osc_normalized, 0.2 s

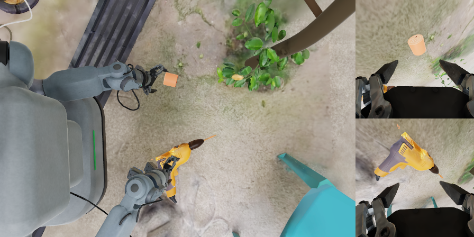R 359 -111 169, 41 9 -91, 40 88 27, 101. L 330 284 130, 49 9 -87, 57 72 40, 101. Camera 371 22 1318, 1 7 -100, 100 -8 1

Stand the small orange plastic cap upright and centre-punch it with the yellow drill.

[-0.021, 0.034, -0.050, -0.102, 0.020, 0.212, -1.00, 0.007, 0.033, -0.068, -0.097, 0.019, 0.214, -1.00]
